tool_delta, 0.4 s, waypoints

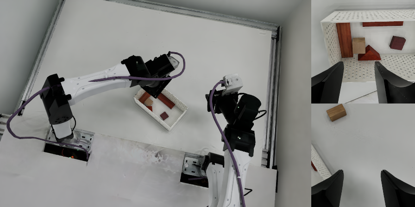R 227 793 256, -22 48 85, 97 1 24, 52. L -6 856 296, 25 94 25, 76 -3 -65, 41. Camera 998, 0 96 27, 100 0 0

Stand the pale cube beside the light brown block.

R500500500500500500500 L477500511504493501499
